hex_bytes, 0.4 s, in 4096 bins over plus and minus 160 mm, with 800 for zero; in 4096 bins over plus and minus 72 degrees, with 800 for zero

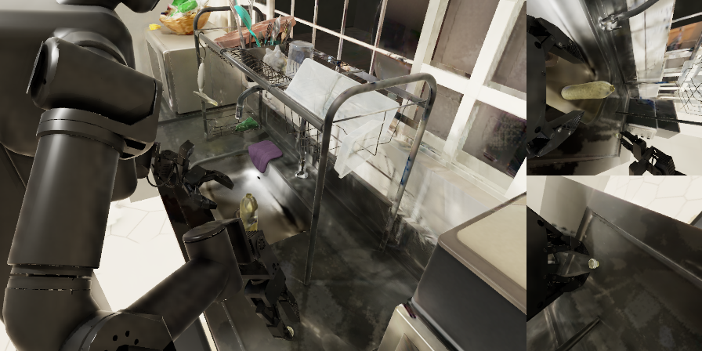R 63 726 401, 44 88 -20, 40 1 92, 40. L -113 717 838, 87 32 -39, -41 2 -91, 103. Camera 768, 0 59 80, 100 0 0

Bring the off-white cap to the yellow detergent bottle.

8298008767F17D48039E2800800800800800800000
